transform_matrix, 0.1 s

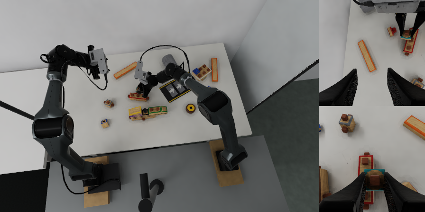R 390 73 75, 8 62 -78, 97 -22 -8, 30. L 450 210 231, 34 -46 -82, -94 -10 -33, 49. Camera -46 -5 908, 37 -2 -93, -9 -100 -2
right matrix: 0.221 0.972 0.080 0.390 0.752 -0.222 0.621 0.073 0.621 -0.077 -0.780 0.075; gripper: 0.030
left matrix: -0.065 -0.940 0.336 0.450 -0.882 -0.104 -0.460 0.210 0.467 -0.326 -0.822 0.231; gripper: 0.049

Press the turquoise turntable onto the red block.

right matrix: 0.247 0.969 0.021 0.377 0.743 -0.203 0.637 0.075 0.622 -0.142 -0.770 0.072; gripper: 0.000
left matrix: -0.064 -0.940 0.336 0.450 -0.881 -0.105 -0.462 0.210 0.469 -0.325 -0.821 0.231
